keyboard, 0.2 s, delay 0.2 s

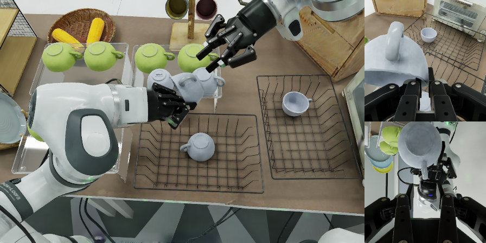R 40 480 413, -78 43 -45, 51 0 -86, 38. L 2 571 356, 76 55 35, 47 -9 -88, 10. Camera 855, -3 88 48, 100 3 0

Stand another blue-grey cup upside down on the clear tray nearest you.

R> d1 L> x10
